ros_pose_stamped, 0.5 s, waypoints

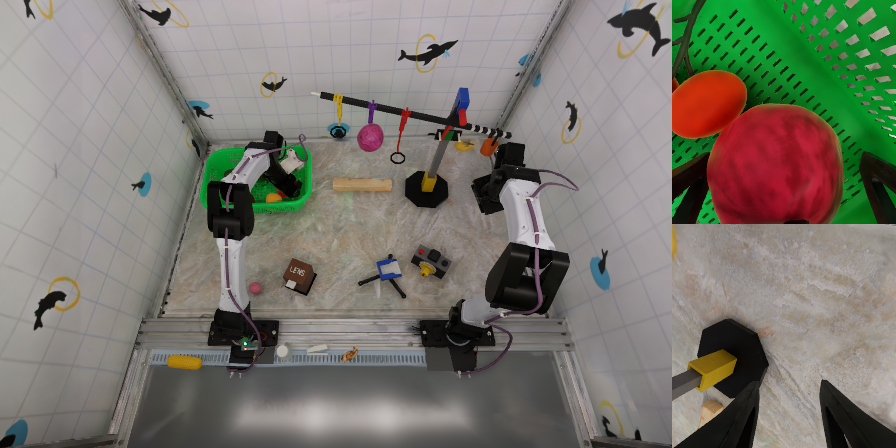R 347 -392 167, 41 -11 -91, -89 -29 -36, 37. L 496 212 38, 19 -16 -97, -64 -77 0, 91. Camera -177 1 945, 50 4 -87, 1 -100 -4
right_pose: {position: {x: 0.3466, y: -0.3924, z: 0.1674}, orientation: {x: -0.778, y: 0.591, z: -0.199, w: 0.081}}
right_gripper: {position: 0.0366}
left_pose: {position: {x: 0.4963, y: 0.2121, z: 0.0379}, orientation: {x: 0.932, y: -0.339, z: 0.120, w: 0.044}}
left_gripper: {position: 0.0912}

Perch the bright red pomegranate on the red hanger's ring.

right_pose: {position: {x: 0.3465, y: -0.3926, z: 0.1671}, orientation: {x: -0.778, y: 0.590, z: -0.200, w: 0.085}}
right_gripper: {position: 0.0359}
left_pose: {position: {x: 0.4983, y: 0.2121, z: 0.0399}, orientation: {x: 0.932, y: -0.338, z: 0.125, w: 0.043}}
left_gripper: {position: 0.0916}
